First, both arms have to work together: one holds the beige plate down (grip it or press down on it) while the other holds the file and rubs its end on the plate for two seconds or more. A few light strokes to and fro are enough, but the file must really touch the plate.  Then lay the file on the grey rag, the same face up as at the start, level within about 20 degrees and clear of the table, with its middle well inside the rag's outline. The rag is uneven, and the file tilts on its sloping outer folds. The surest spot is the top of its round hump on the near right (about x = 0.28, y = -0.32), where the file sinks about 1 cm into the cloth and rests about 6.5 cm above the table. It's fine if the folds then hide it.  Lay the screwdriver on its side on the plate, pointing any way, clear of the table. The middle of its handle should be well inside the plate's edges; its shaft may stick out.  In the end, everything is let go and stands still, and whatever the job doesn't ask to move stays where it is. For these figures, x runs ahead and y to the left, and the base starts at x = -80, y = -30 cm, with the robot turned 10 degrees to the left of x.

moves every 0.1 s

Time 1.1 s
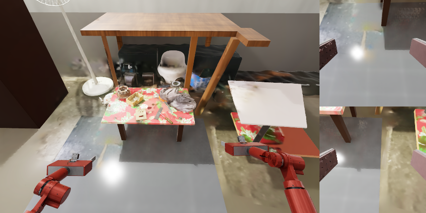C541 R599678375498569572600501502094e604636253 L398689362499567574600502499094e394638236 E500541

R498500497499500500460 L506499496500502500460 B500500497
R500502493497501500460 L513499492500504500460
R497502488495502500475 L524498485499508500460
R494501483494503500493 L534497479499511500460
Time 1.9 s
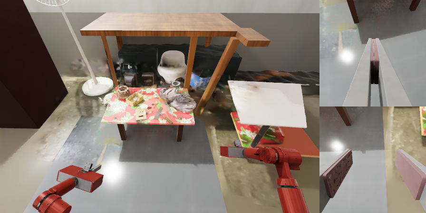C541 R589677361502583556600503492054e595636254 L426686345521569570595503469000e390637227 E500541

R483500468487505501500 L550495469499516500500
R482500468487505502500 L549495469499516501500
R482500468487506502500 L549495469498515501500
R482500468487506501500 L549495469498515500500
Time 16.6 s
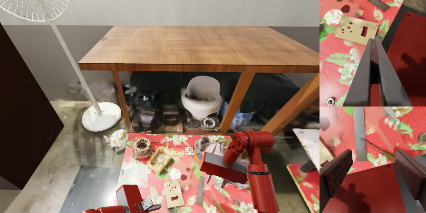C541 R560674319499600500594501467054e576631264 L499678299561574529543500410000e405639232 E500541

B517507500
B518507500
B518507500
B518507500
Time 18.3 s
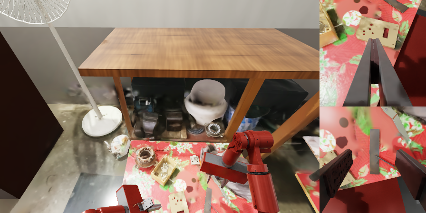C541 R560674319499600500594501467054e576631264 L499678299561574529543500410000e405639232 E500541

E429581
E474536
E498505
hold
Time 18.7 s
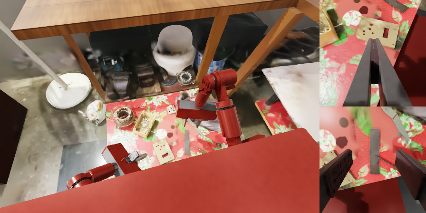C557 R537670331499600500600501491054e566627280 L483674296552574543564500423000e409635208 E486557

hold
R499506496
R499512492
R499525484
R499535477
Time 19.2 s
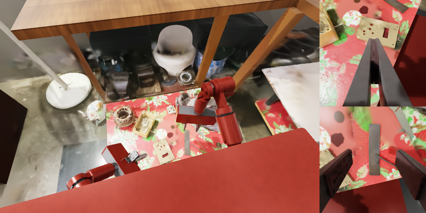C557 R537675328499600501600501490054e568628276 L483674296552574543564500423000e409635208 E486557

R499542475e516510471
R499546476e518509473
R500539486
R500532494
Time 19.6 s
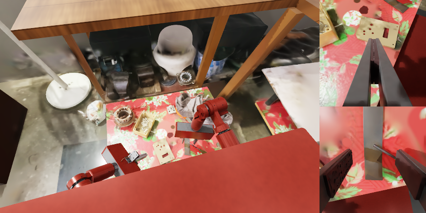C557 R537695318500600500600500491054e573632264 L483674296552574543564500423000e409635208 E486557

R500522498
R500514500
R500507500
hold
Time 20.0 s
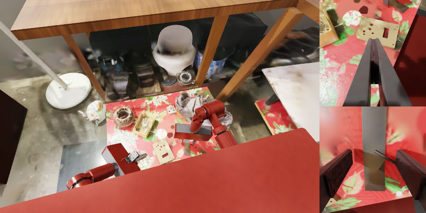C557 R536699319499600500600501490054e574632264 L483674296552574543564500423000e409635208 E486557

hold
hold
R500500500501499499460
R500500500501499499460
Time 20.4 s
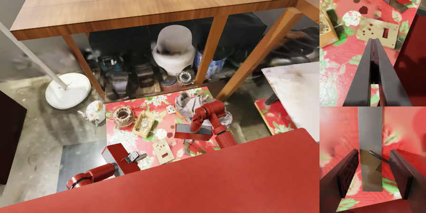C557 R537699319501600501600500490029e574632264 L483674296552574543564500423000e409635208 E486557

R502502497500499500462
R501500499500500500480
R500501495498500501495
hold
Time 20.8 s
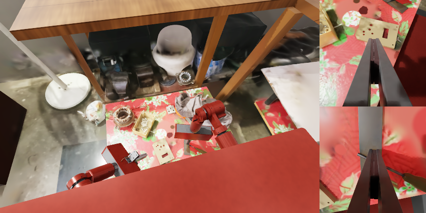C557 R537699319500600501600500491000e574632263 L483674296552574543564500423000e409635208 E486557

hold
hold
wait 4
R500494500
R500488500
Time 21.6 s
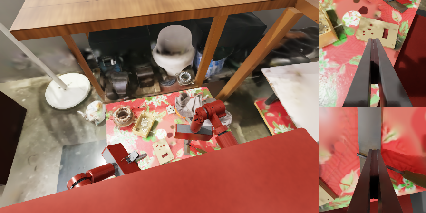C557 R537698318500600500600500491000e573632263 L483674296552574543564500423000e409635207 E486557

R497478501502504499500
R494470501504508498500 Le510499495
R486481503509517496500e487497497 L505504503e514499496
R480493504512525494500e481496493 L510508506
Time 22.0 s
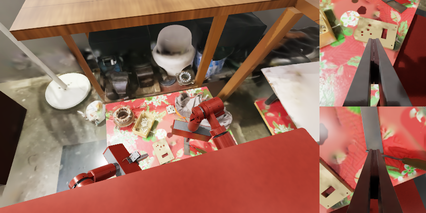C557 R534689319506599509595497470000e569631262 L485675296552574542563499423000e413635207 E486557

R478496505513526493500 L517518511
R477496505513526493500 L525524517
R477496504512525494500 L528527519
R478496504512525494500e476489512 L528529520
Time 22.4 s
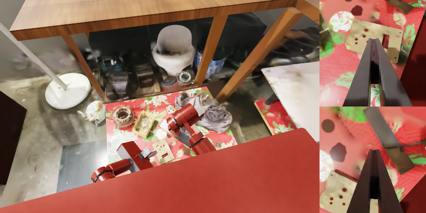C557 R524688321523595521575497434000e556627260 L496686303552574542563500423000e419634213 E486557

R481502501509518496500e485493517 L519527514
R484508500507511497500 L512526508
R489509497503506498500 L505519504
R493508496e500499511 L501513500e495501506
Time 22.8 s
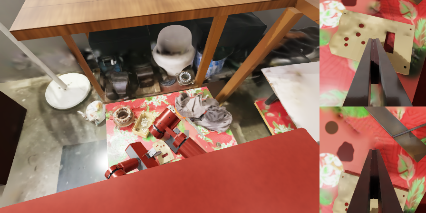C557 R518691320530592524564500423000e551624264 L500696306552574542564499423000e422633217 E486557

R497506499e507503513 L501507500e494501506
R498503501 L500505500
hold
hold
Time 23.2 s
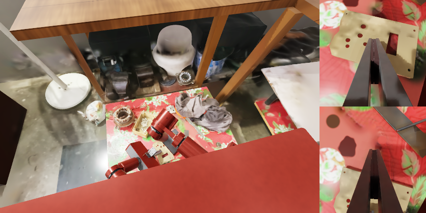C557 R518692320530592524564500423000e552624267 L500697307552574543564499423000e421634218 E486557

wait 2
R500500500501500500540
R500500500501500500540
R500500500500500500540
R500500500500500500520
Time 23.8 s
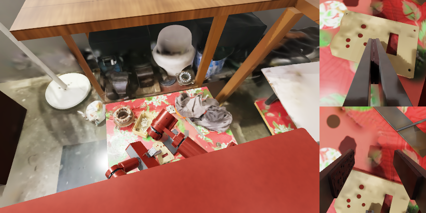C557 R517692320530592525564500423051e552624267 L500697307552574543564500423000e421634218 E486557

hold
hold
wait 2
R503500501498497501500
R507501502497493502500
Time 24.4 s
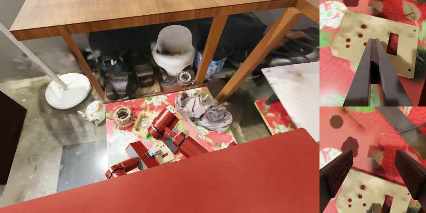C557 R518692321528593526567500426053e555625267 L500697307552574543564500423000e421634218 E486557

R514502504493486504500
R520503505490479505500e541515515
R526504507488475506500e549514521
R529504507486471507500
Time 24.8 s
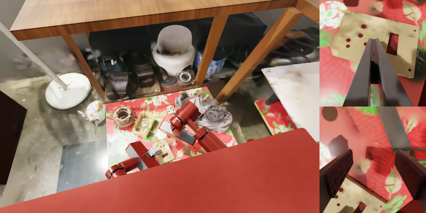C557 R524694322514597518586497449053e568630271 L500697307552574543564500423000e421634218 E486557

R527504506487473507500
R526504507488476506500
R521508506492481504500
R515512505494486503500
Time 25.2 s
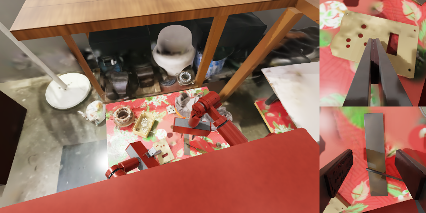C557 R536695325502600505599499483053e584632278 L500697307552574543564500423000e421634218 E486557

R508512502496493502500
R503511501
R501507500
hold
